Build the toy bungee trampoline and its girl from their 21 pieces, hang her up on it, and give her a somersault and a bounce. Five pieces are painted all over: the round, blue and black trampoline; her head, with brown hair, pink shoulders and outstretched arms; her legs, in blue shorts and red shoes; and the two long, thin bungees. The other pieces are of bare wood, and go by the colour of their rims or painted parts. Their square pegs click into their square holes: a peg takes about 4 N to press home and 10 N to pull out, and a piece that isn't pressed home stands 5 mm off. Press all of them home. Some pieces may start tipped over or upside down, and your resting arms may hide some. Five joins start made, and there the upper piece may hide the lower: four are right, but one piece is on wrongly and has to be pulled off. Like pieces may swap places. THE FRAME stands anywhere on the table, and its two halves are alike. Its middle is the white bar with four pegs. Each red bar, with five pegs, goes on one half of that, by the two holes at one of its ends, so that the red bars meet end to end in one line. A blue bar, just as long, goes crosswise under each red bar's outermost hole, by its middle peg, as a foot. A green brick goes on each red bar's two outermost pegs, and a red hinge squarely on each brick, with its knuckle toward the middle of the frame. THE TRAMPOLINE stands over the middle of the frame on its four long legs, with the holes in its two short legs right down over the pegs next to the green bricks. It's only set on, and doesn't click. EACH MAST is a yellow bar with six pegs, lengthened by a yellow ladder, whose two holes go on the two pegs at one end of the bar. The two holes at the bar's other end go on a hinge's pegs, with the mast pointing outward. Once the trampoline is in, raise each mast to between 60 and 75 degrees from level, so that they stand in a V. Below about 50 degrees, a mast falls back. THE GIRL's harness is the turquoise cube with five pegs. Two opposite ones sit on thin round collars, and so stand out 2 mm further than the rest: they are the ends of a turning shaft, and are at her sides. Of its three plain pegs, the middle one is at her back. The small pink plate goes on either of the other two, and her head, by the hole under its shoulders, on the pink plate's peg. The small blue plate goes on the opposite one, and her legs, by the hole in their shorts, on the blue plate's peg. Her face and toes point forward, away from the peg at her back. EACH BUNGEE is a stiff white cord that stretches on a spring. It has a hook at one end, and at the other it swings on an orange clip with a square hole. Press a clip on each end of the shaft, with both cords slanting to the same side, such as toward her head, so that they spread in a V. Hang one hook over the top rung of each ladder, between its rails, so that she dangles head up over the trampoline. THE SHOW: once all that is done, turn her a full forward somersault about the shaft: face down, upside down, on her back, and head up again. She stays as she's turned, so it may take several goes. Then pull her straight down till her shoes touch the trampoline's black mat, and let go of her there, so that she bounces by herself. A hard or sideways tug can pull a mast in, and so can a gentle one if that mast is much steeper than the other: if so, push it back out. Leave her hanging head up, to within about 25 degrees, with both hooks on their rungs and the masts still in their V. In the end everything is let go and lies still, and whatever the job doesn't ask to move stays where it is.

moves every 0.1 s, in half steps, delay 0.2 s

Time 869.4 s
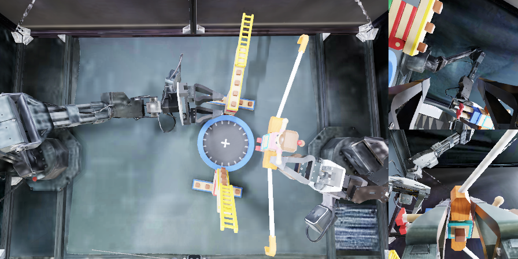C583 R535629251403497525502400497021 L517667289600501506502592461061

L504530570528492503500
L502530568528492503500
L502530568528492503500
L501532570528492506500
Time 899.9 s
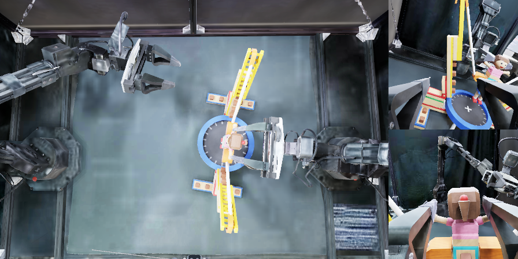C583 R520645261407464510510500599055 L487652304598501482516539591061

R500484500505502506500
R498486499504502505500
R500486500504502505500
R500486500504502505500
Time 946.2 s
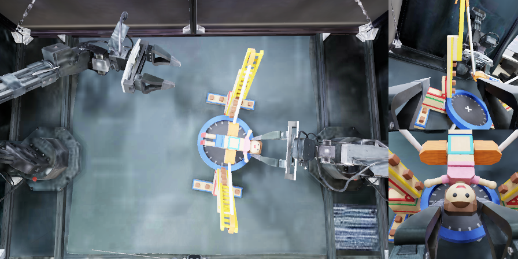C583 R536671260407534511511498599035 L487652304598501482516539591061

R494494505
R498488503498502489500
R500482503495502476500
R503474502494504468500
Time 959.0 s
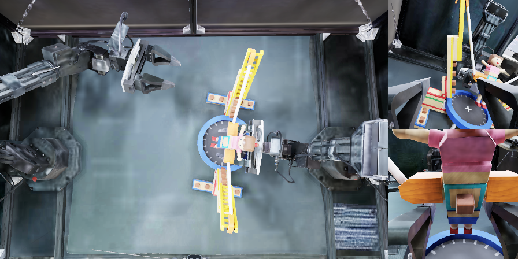C583 R513671263402482512512499599056 L487652304598501482516539591061

R501500498500500500494
R500500497500498500494
R500500497500498500494
R501500498501500498494
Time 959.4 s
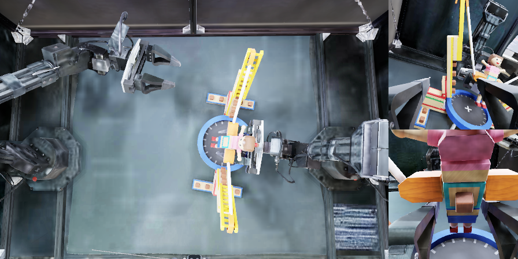C583 R513671263402482512512500599048 L487652304598501482516539591061

R502500501501500498494
R500500500500500500494
R502500501500500500494
R502498501500500500494
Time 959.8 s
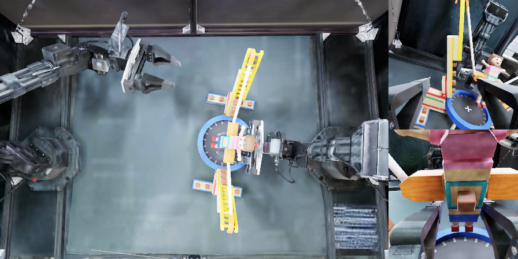C583 R513671263402483511512500599040 L487652304598501482516539591061

R502498501500502500494
R502498501500502500494
R502498501500500500494
R501498498500500500494
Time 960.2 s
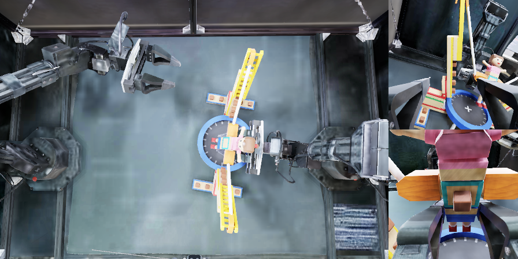C583 R513671263402483512512500599031 L487652304598501482516539591061

R500498500500500500495
R500500500500500500495
R500498500500500500507
R506502499498500486500
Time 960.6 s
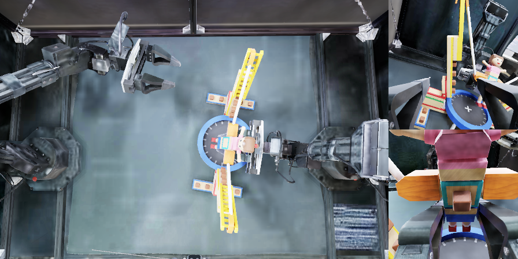C583 R513671263402483512512500599030 L487652304598501482516539591061

R511506498497500470500
R513504499496500465500
R514504498496500465500
R514504498496500465500
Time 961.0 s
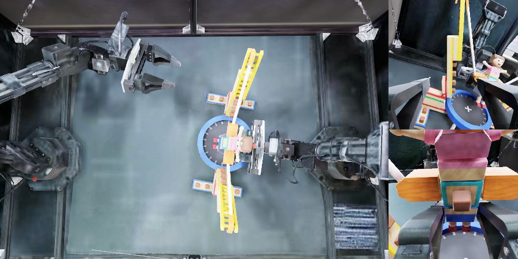C583 R514672263401494512512500599030 L487652304598501482516539591061

R514504498496500465500
R514504498496500465500
R511500498496500465500
R508496499497500466500
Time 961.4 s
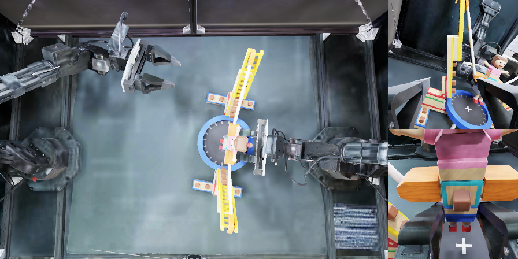C583 R517674262402517512512500599030 L487652304598501482516539591061

R508494499497500466500
R503490500498500479500
R496488499499500492500
R492502501
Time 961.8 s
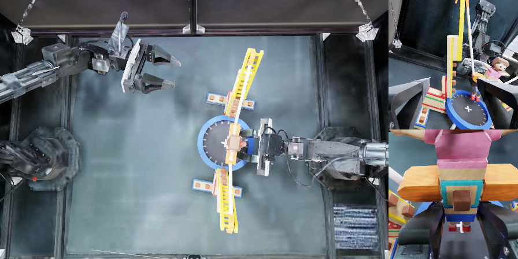C583 R520676262408538512512500599030 L487652304598501482516539591061

R490516500
R492530501
R494538501
R497538500
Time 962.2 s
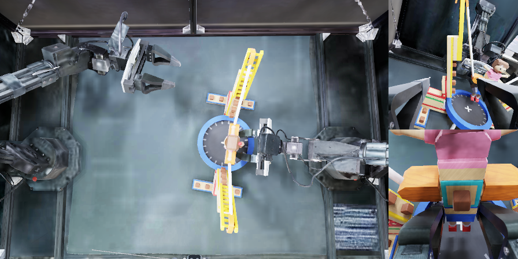C583 R520678262409540511512499599030 L487652304598501482516539591061

R497534500
R497528500
R497518500
R500512500
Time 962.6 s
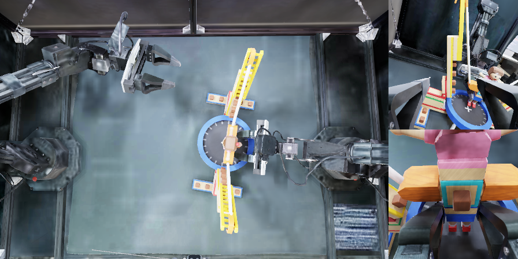C583 R520684262409540511512499599030 L487652304598501482516539591061

R500514500
R500518500
R497518500
R500520500
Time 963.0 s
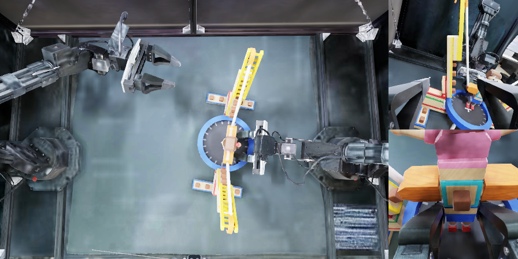C583 R520687262409539511512499599030 L487652304598501482516539591061

R500516500
R502512501
R503512500
R503512500
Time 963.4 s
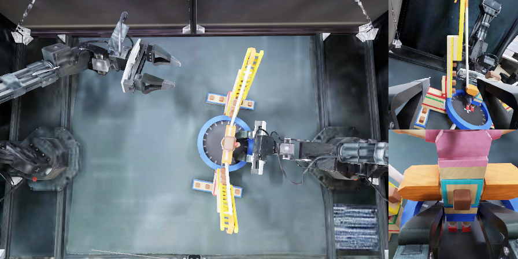C583 R519688262408537512512500599030 L487652304598501482516539591061

R503512500
R504512498
R504512498
R504512498
R506512499
R503512500
R501512498
R504512498
R504512501
R503512500
R504512498
R503510500501500496532
R503512500501500496532
R500506500501500498520
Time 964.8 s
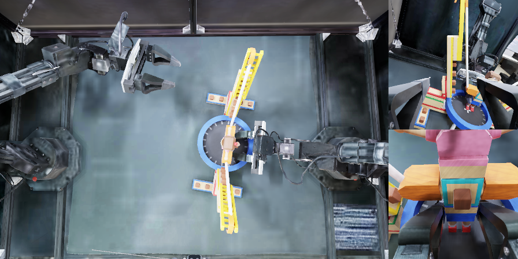C583 R519688262408538511512500599036 L487652304598501482516539591061

hold
hold
hold
hold
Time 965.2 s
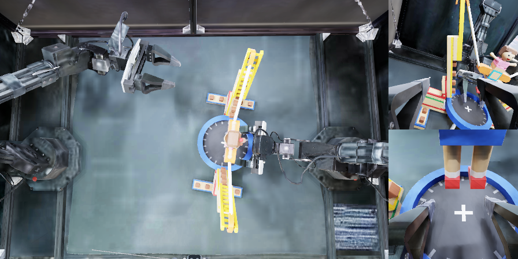C583 R519690262409539512513500599061 L487652304598501482516539591061

hold
hold
R528488496
R556476491
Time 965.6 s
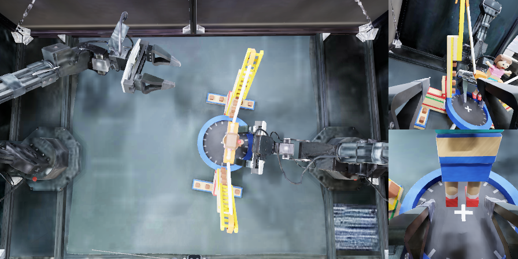C583 R519690262409539512513500599061 L487652304598501482516539591061

R556474491
R550462492
R552450493
R549438494
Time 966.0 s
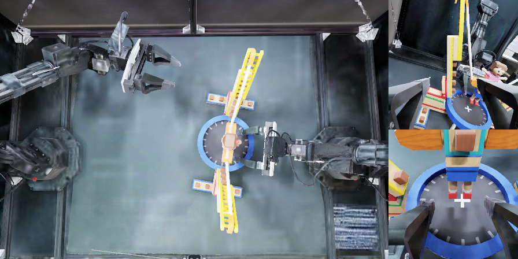C583 R526687261409539512512499599061 L487652304598501482516539591061

R545436493
R544436495
R542434493
R525454496
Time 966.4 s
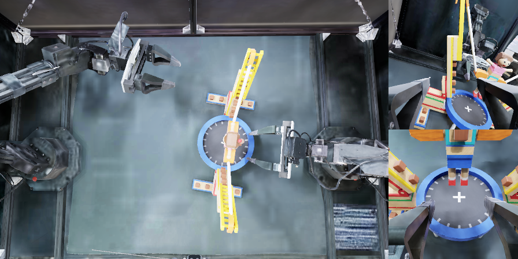C583 R536676260409539512513499599061 L487652304598501482516539591061

R507474500
R498488503
R495488504
R493488503
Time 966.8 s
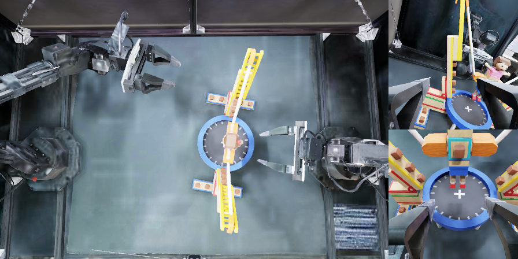C583 R541670259409539511511499599061 L487652304598501482516539591061

R493488503
R493488503
R493488503
R493488503
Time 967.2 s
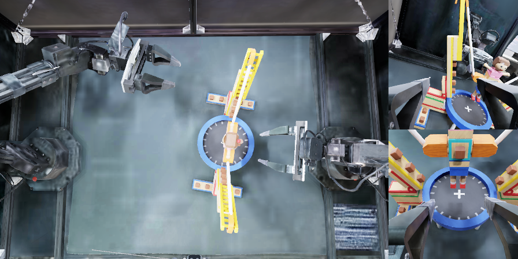C583 R541670259409539511512499599061 L487652304598501482516539591061

R493490503
R493490503
R495492504
R495492504
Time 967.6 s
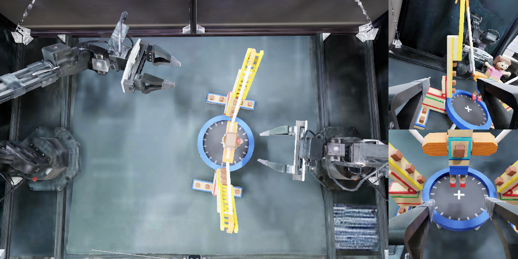C583 R541670259409539511512499599061 L487652304598501482516539591061

R496494502
R494494501
R496494502
R496494502
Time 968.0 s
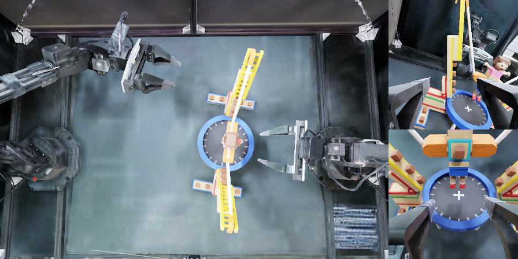C583 R540669259409539511512499599061 L487652304598501482516539591061

R494494501
R494494501
R496494502
R496494502
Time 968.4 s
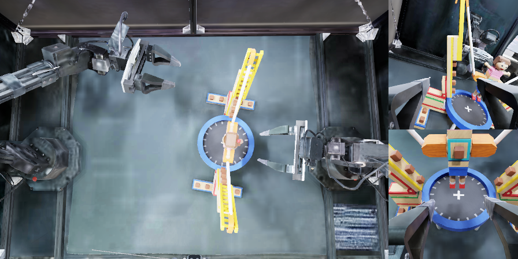C583 R540669259409539512512499599061 L487652304598501482516539591061

R494496501
R494494501
R496494502
R496494502
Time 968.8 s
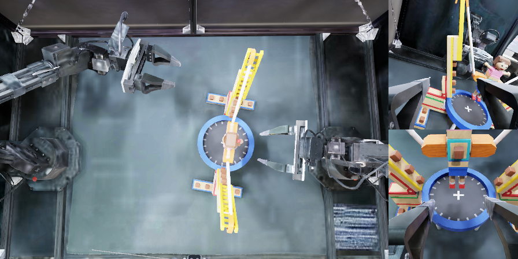C583 R540669260409539512512499599061 L487652304598501482516539591061

R494494501
R496494499
R494494501
R494494501
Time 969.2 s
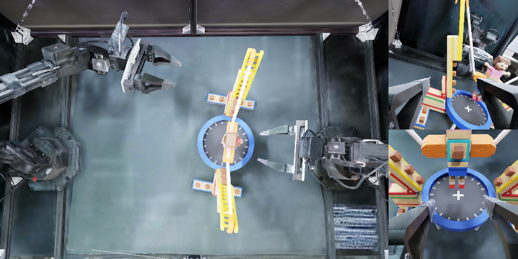C583 R540669260409539512513499599061 L487652304598501482516539591061

R494494501
R496494499
R496494499
R496494499
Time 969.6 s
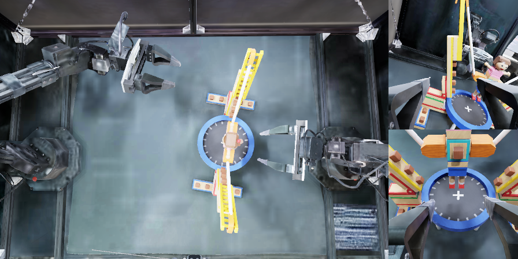C583 R540669260409539512513499599061 L487652304598501482516539591061

R496494499
R496494499
R496496499
hold
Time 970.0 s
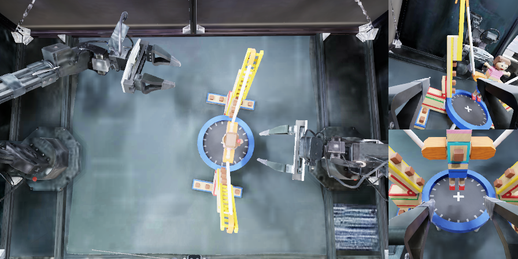C583 R540669260409539512513499599061 L487652304598501482516539591061

done
